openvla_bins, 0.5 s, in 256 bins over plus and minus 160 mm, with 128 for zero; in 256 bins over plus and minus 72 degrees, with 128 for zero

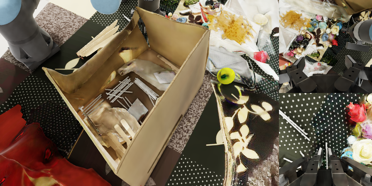R 32 -260 784, 0 45 89, 100 7 -3, 12. L 173 -457 553, 1 48 88, -99 11 -5, 85. Camera 615, 0 -45 -89

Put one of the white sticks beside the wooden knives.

128 128 129 128 128 128 35 128 128 128 128 128 128 255
